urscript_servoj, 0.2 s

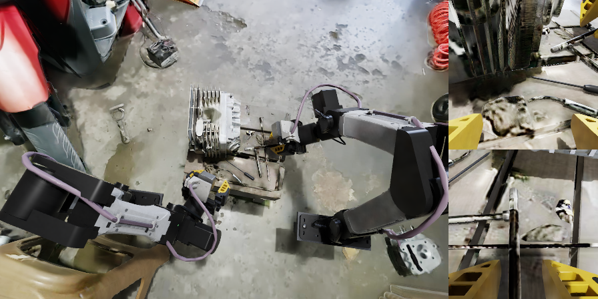R joints 15 101 46 -28 -49 -85, 237 -115 360, -13 75 -64, 98 20 4, 31. L joints -103 94 24 -3 -65 -78, 99 59 369, 86 -33 -39, -31 -94 11, 69. Camera -14 9 1054, 29 4 -96, 13 -99 0
servoj([0.2627, 1.7651, 0.7964, -0.4961, -0.8550, -1.4873]) # right
rq_move(172) # right
servoj([-1.7940, 1.6351, 0.4224, -0.0587, -1.1337, -1.3570]) # left
rq_move(68) # left

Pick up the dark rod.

servoj([0.2650, 1.8009, 0.8063, -0.4950, -0.8684, -1.4819]) # right
rq_move(173) # right
